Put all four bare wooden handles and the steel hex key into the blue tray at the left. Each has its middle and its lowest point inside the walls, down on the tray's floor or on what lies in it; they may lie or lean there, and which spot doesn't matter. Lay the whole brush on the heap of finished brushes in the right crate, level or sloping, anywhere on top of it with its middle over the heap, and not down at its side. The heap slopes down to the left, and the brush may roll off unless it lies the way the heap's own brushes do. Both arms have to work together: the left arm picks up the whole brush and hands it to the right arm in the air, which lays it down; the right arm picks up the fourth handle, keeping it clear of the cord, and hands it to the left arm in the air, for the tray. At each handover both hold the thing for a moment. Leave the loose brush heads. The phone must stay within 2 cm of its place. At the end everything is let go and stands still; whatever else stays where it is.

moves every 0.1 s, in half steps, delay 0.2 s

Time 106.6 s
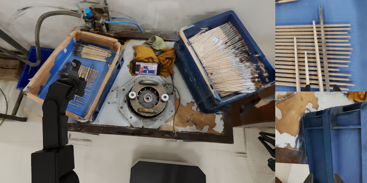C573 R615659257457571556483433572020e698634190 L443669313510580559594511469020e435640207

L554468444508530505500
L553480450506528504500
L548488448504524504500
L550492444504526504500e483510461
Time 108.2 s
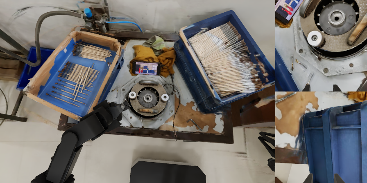C573 R615659257457571556483433572020e698634190 L486665280539578548550526418020e429639193

L582508472504530504500
L582510474504530504500
L582514472502532506500e517526541
L580516474502530506500e521528545
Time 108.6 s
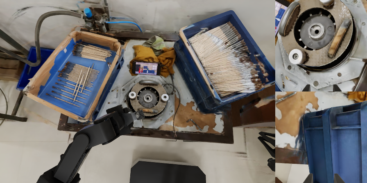C573 R615659257457571556483433572020e698634190 L499666276545579543534529411020e431641198

L585510476504530502500
L579504476506530504500
L577506479504528504500
L579510478504530504500
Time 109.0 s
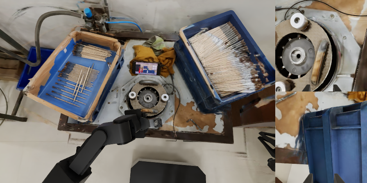C573 R615659257457571556483433572020e698634190 L514669272550580534515531406020e435645207

L579514476504530506500
L573512479504528506500
L571516483506530506500
L571522487504530504500
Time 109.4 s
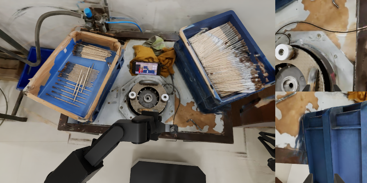C573 R615659257457571556483433572020e698634190 L530674269552581525493533406020e443649218

L568524491502528504500
L562532500502524504500
L558536504502524504500
L554538502500524504500
